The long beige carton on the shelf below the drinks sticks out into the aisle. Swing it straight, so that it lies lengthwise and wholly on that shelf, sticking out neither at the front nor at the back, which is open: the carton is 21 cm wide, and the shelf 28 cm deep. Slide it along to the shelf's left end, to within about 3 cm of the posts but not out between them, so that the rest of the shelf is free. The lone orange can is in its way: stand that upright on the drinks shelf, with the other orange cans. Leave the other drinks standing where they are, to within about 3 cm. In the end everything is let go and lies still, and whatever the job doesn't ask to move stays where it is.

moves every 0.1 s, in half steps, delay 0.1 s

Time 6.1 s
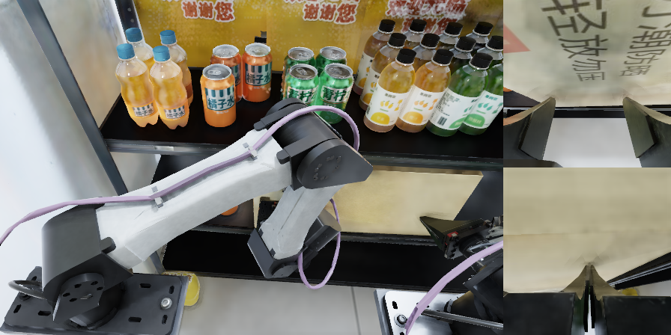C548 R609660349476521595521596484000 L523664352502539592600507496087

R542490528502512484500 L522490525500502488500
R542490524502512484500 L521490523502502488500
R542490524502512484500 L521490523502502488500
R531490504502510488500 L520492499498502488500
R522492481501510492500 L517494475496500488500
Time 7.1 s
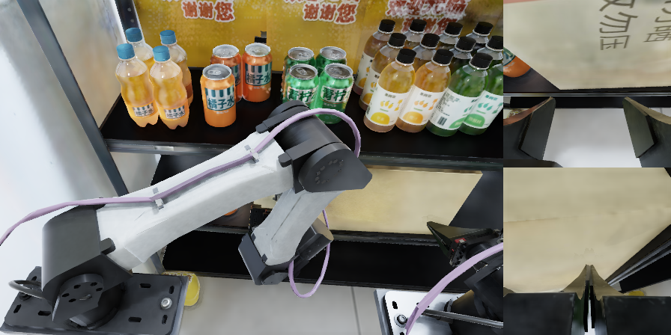C548 R613660343483522596513597480000 L514667344501546589599508494087

R596490495504508514500 L419492495472502490500
R622488517502508512500 L423492511470506488500
R627484527500508516500 L428492516468512488500
R613484543495506521500 L439494523470520488500
R601488554491504525500 L445496526472526488500
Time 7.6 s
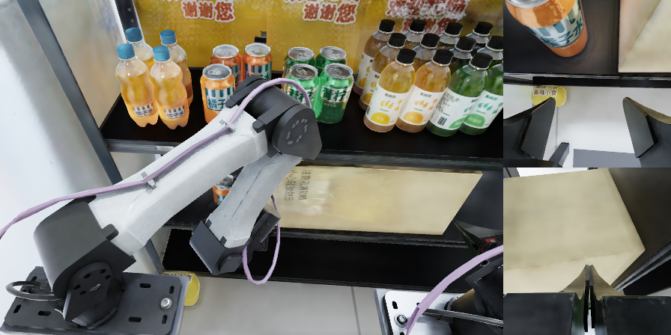C548 R635660347487520597508598481000 L489669345497564577600507499087

R571490557490502528500 L469494525480530489500
R547494560488500526500 L486494516484532490500
R497502549488496528500 L511490505491530491500
R467506537488494526500 L522488499495524493500
R454508521489494522500 L526486496497518494500
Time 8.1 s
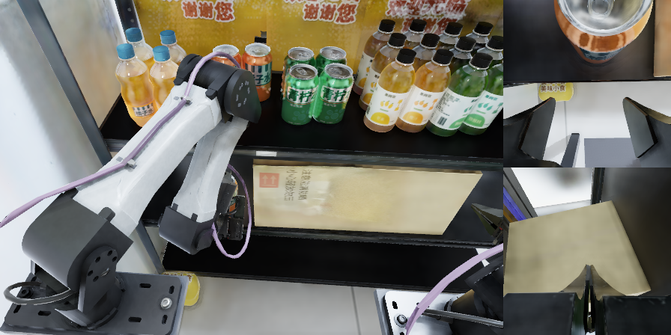C548 R642658359481522596497597477000 L481671349505571570599503489087

R455508510490494518500 L520484497499512494500
R470506500493498511500 L516484498499508496500
R485502496495500507500 L516484500501506496500
R497498494 L515484504501504496500
R501498496 L513486508
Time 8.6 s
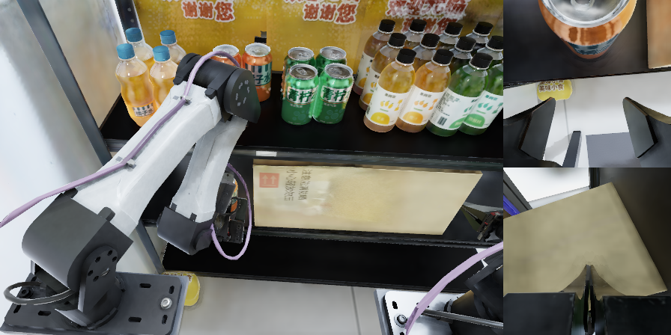C548 R636659360476524594491596473000 L483670348509572569599502486087

R503498495 L507490507
R503498495 L502496500
R504496497
R506496497
R508494499
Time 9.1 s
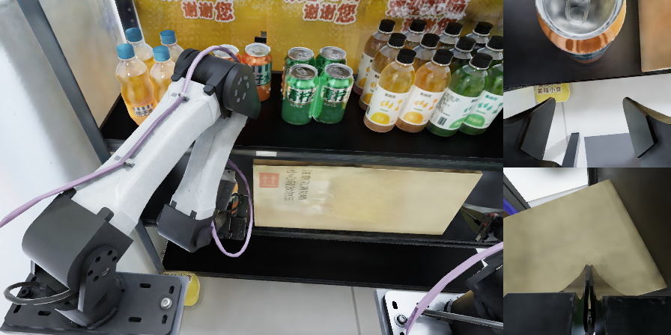C548 R635660360476525594490595472000 L483669348510572569599501485087

R510494501
R506496501
hold
hold
hold
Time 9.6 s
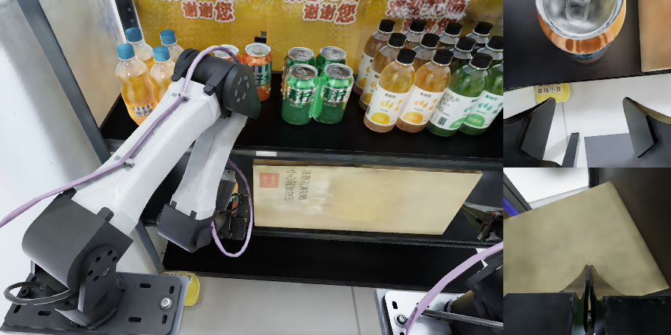C548 R636659360476525594490596472000 L483669348510571569599501485087

L497506523504506499500
L494510545506512499500
L497512565510514499500
L496516571512514498500
L504518556510512499500
L506522542508510501500
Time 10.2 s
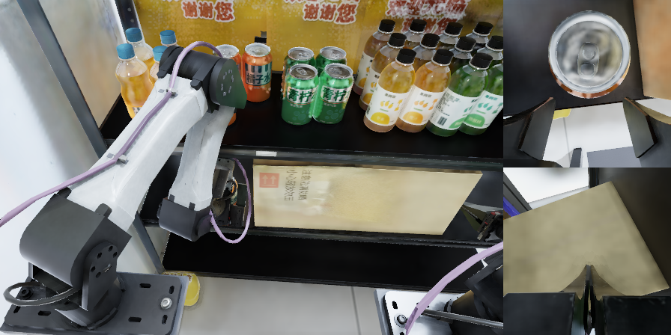C548 R636659360476525594490596472000 L484668361515565575598499480087

L504526530506504501500
L500528526506500501500
L497528523506496501500
L495524523506496501500
L490522512504496501482
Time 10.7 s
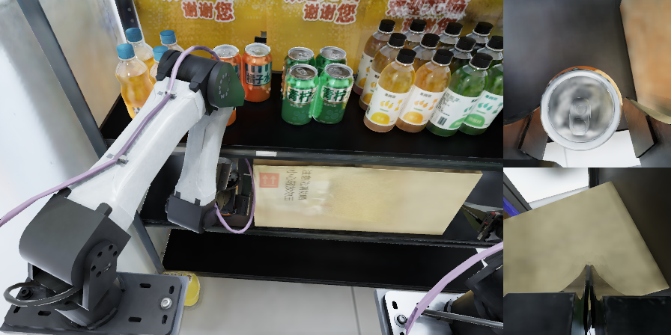C548 R636659360476525594490596472000 L487668370518559579598499478087

L486522502500496502482
L485522494498496502489
L487522492
L487522492
L487522492
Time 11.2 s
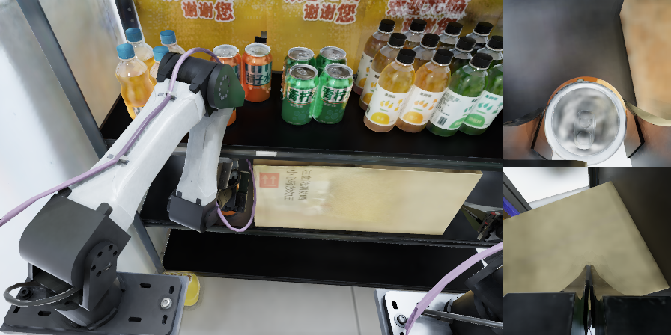C548 R636659360476525594490596472000 L487668371518557580598499479069

L487520492498496502481
L490510497498498502481
L494504501500498502486
L494504501500498502486
L494504501500498502486
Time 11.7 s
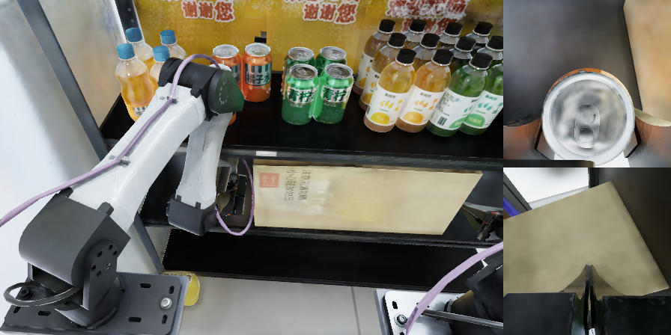C548 R636659360476525594490596472000 L487670370517558580598499479065

L496504501
L496504499
L496504499
L495504497
L494498489498490502490
L491494481498482502490
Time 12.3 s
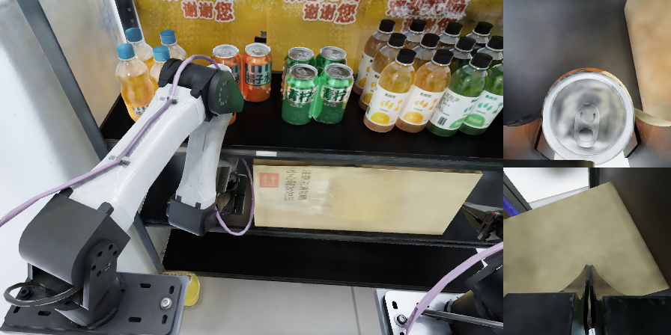C548 R636659360476525594491596473000 L486670370517557580598499480065

L488484473500470502490
L492474471504460499490
L492466461504454497490
L490456461507448495490
L490450441505444495490
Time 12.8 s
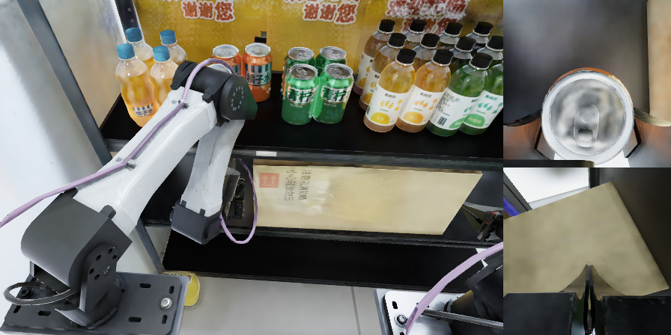C548 R636659360476525594491596473000 L482670363497558581600504501065

L492444426505442493490
L506426424509452493490
L517414433515458490490
L527388448515470490490
L532372457515478490490
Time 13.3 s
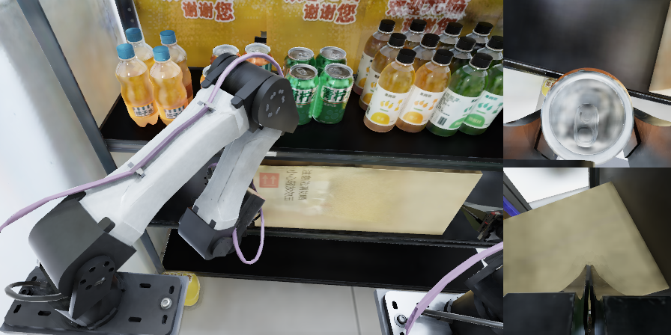C548 R636659360476525594491596473000 L484662344480561577598506521065

L535350465513486492490
L536340469512492496490
L530338470506500501490
L520342471505506505490
L508346473502510512490
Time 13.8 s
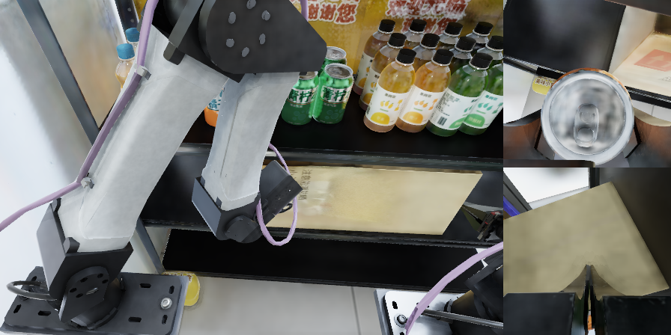C548 R636659360476525594491596473000 L497632341487558581598495519065

L507350475498514516490
L506348485498516516490
L512346498497518519490
L518360514496518517490
L519374522496518515490
